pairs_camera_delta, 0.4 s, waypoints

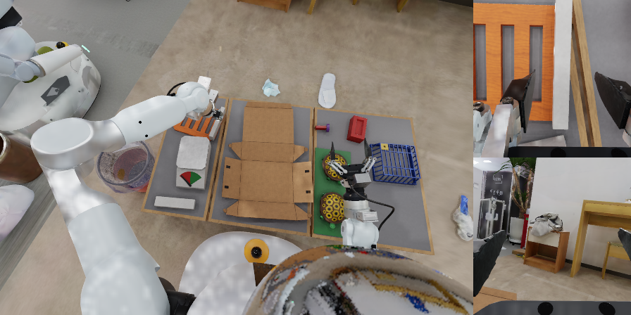R 360 -55 707, -10 -99 2, 99 -10 -14, 96. L -96 -176 973, 13 4 99, 95 29 -13, 55. Camera 1183, -1 -36 -93

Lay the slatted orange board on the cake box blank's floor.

L: position x=+6 y=+5 z=+45 rotation rx=+0.3 ry=-0.2 rz=-0.1 grip=-1
